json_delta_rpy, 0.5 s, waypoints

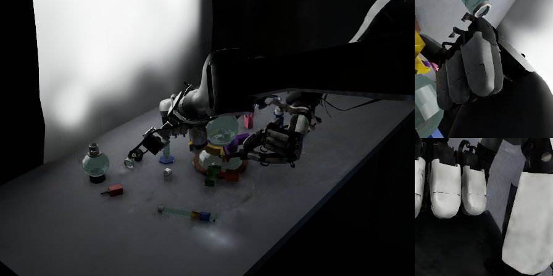R 372 59 67, 48 57 -67, 77 -63 1, 18, tips 44 95 67, 45 51 72, 27 74 5, 40 74 -9, 51 73 -27. L 494 113 56, -34 -60 -72, 86 -51 2, 16, tips 36 -94 67, 35 -50 69, 12 -75 5, 24 -76 -10, 38 -77 -26. Camera -248 942 737, 56 -66 -51, -76 -65 0

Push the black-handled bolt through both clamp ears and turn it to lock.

{"right": {"position": {"x": 3.1, "y": 4.1, "z": 0.0}, "rotation": {"roll": -0.2, "pitch": -0.1, "yaw": -0.4}, "grip": 0.00, "thumb": {"thumb_x": 0.0, "thumb_y": 0.1, "thumb_z": 0.0}, "index": {"index_x": 0.0, "index_y": -0.1, "index_z": 0.0}, "ring": {"ring_x": -0.1, "ring_y": 0.0, "ring_z": -0.1}}, "left": {"position": {"x": 0.1, "y": -2.1, "z": 1.4}, "rotation": {"roll": -0.4, "pitch": -0.1, "yaw": -0.2}, "grip": 0.00, "thumb": {"thumb_x": -0.6, "thumb_y": -0.4, "thumb_z": 0.5}, "index": {"index_x": 0.0, "index_y": -0.1, "index_z": 0.0}, "little": {"little_x": -0.1, "little_y": 0.0, "little_z": -0.1}}}
